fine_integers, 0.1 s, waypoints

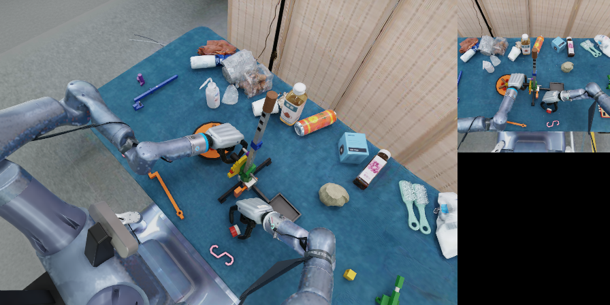R 311 -117 25, -73 3 -68, 30 91 -28, 49, tips -10 91 124, -22 132 145, -24 79 88, -41 80 80, -57 82 66. L 455 36 89, 1 -51 -86, 100 -5 4, 20, tips 0 98 118, 19 117 147, 19 78 80, 37 82 73, 54 83 64. Camera 181 -221 850, 32 34 -89, 73 -68 0
31147,-11680,2520,-4970,-22730,1722,4946,-967,9141,12385,-2193,13226,14502,-2358,7872,8809,-4127,8041,7952,-5673,8250,6560,45513,3592,8948,19728,18465,-4957,2044,-26,9799,11786,1915,11654,14722,1890,7782,8018,3682,8152,7338,5417,8257,6440

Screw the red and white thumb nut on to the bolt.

30664,-11783,1798,-5027,-22758,1740,3338,-935,9224,12253,-2189,13003,14474,-2358,7872,8809,-4123,8042,7941,-5672,8250,6556,45539,3573,8938,19574,18500,-4962,0,-18,9783,11826,1914,11631,14714,1890,7783,8018,3681,8152,7337,5417,8257,6440
